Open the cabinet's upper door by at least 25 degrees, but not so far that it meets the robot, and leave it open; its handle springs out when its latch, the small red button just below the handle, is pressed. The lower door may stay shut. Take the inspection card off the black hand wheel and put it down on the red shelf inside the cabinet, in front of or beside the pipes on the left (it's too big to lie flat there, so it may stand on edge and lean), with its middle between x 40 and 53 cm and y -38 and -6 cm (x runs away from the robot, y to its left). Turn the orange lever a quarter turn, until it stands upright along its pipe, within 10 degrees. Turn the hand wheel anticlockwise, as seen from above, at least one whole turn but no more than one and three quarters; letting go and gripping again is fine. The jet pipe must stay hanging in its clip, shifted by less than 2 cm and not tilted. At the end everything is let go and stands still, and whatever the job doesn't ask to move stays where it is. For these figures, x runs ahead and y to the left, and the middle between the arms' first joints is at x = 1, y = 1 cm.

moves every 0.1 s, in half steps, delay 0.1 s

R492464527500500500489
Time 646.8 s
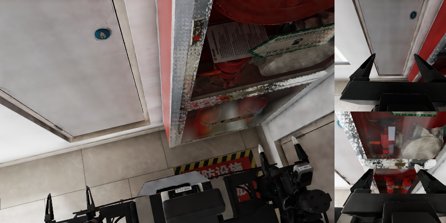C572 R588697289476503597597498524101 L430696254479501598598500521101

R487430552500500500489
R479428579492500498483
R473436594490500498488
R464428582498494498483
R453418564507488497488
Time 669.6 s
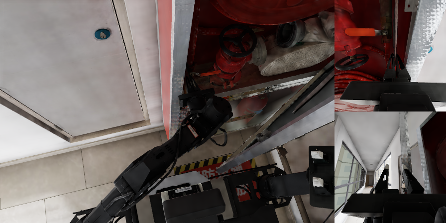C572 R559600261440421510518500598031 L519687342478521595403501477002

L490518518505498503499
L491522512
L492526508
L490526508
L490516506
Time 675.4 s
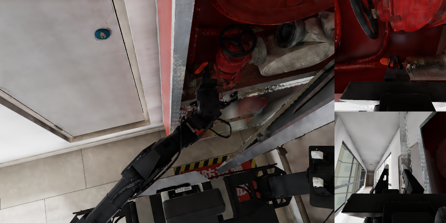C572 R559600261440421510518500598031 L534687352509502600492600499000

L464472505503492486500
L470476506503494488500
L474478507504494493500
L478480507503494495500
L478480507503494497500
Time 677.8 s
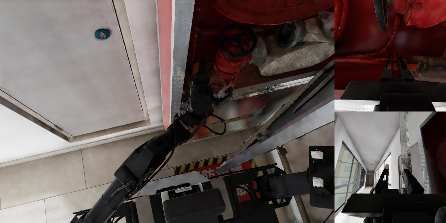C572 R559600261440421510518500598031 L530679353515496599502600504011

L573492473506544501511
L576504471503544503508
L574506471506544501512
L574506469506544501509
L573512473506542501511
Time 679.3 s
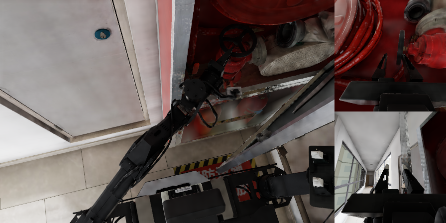C572 R559600261440421510518500598031 L551670355563480575513598515036

L540522476497512503500
L538524474497512503500
L538524474497512505500
L538524474497512505500
L538524474497512505500
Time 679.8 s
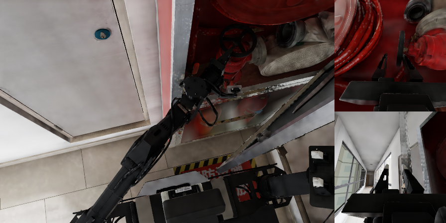C572 R559600261440421510518500598031 L552670356563480575513598515036

L531522478497510503500
L522512484500506502500
L510504494
L505502497
hold
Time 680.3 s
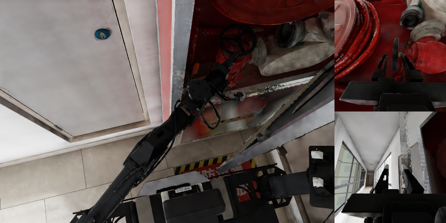C572 R559600261440421510518500598031 L556673353567482572512598513036

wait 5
L498498498500502500485
L499496496500500500485
L501498496500500500479
L504494493500500500485
L518498481500500500493
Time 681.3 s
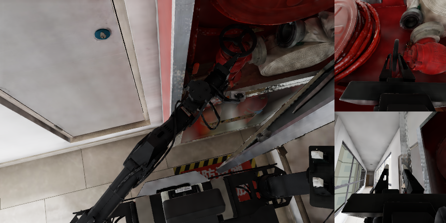C572 R559600261440421510518500598031 L557673353568482572512598513014

L533498468498500500495
L537498471500502500495
L540500474500506502495
L540500478500510500490
L534498483500510500490
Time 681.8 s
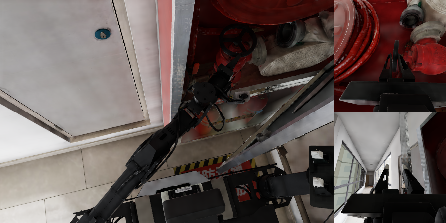C572 R559600261440421510518500598032 L558673352564483575511599513014

L527500488500510498490
L522498493502508498490
L513500497500506498514
L504500501500506498508
L474498505500502500505
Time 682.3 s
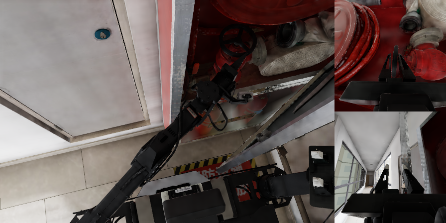C572 R559600261440421510518500598032 L562673352567483572512598513019

L447498509
L454496506498496500486
L477494503500496500486
L511498486500500500494
L528498473500500500495
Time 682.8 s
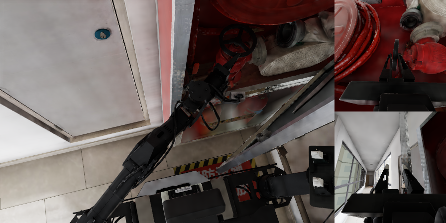C572 R559600261440421510518500598032 L556673352567482572512598513014

L534498475500500500495
L538498476
L537498479500508500490
L534498485500510500490
L529498490502508498490
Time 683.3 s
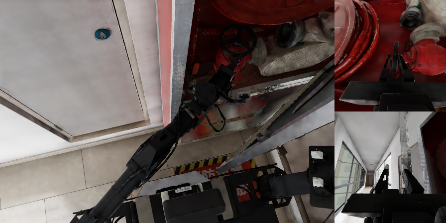C572 R559600261440421510518500598032 L559673352564484575510599513014

L523498497502508498490
L513500499500506498514
L500498502500504498509
L472498506500502500505
L447496509
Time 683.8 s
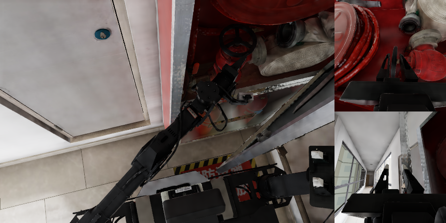C572 R559600261440421510518500598032 L562673351568483571511599513023

L453492508500496500486
L477494503500496500486
L511498486500498498494
L530498474498498500495
L535498473500502500495
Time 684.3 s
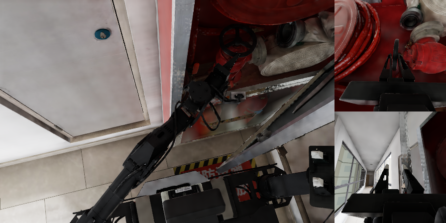C572 R559600261440421510518500598032 L556673352566483573512598513014

L538498476500506500495
L537498479500508500490
L534498485502508500490
L529498490502508498490
L523498497500508498490
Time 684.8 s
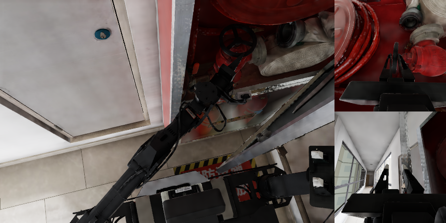C572 R559600261440421510518500598032 L560673352565483574510599513014

L512498501500506498514
L502498502500504498509
L472498504500502498505
L447496507
L451496508500496500486
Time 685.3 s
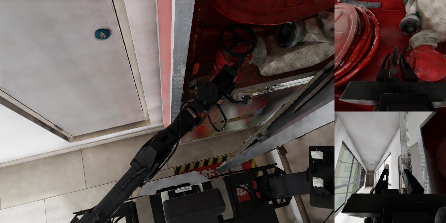C572 R559600261440421510518500598032 L561673351569482571512598513022

L472496504500496502486
L509498486500498500494
L528498475498498500495
L534498475500502500495
L538498476500506500495
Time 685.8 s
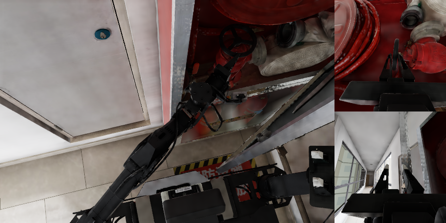C572 R559600261440421510518500598032 L557673352565483574512598513014

L537498481500508500490
L534498487502508500490
L526498491502508498490
L521498496500508498490
L510498500500506500514
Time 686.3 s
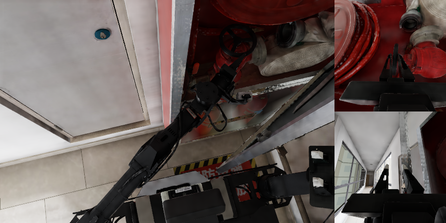C572 R559600261440421510518500598032 L561673352566483573511599513014

L501498504500504498509
L487498505500500498505
L478500506
L474500507
L474494509
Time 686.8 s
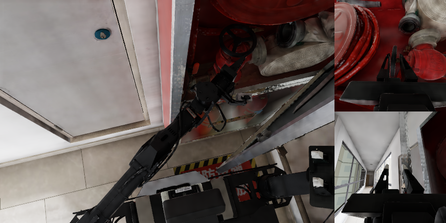C572 R559600261440421510518500598032 L561673352568483571511598513022

L476494507
L476498507
L476496507
L480496506
L487494505
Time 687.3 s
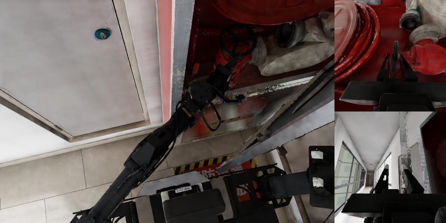C572 R559600261440421510518500598032 L557673352568483571511598513022

L491494504
L492494507
L492496507
L492496507
L495498505
hold
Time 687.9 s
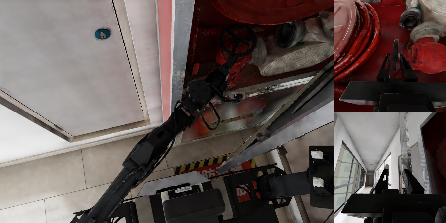C572 R559600261440421510518500598032 L556673353567483572511598513022

hold
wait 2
L501500496500500500486
L503500495500500500486
L518498481500500500494
L533498468500500500495
